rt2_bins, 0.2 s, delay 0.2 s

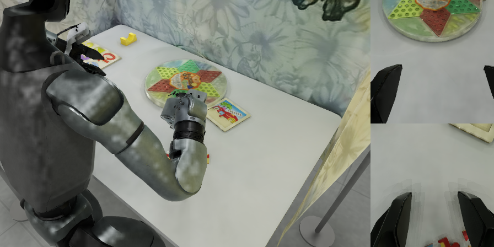R 266 -129 32, 52 13 -84, 23 -97 -1, 44. L 234 187 127, 65 -48 -58, -59 -81 1, 81. Camera -156 -451 579, 55 46 -70, 64 -77 0

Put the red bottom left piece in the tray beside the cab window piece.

0 108 128 126 129 128 149 122 128 128 128 128 128 128 0
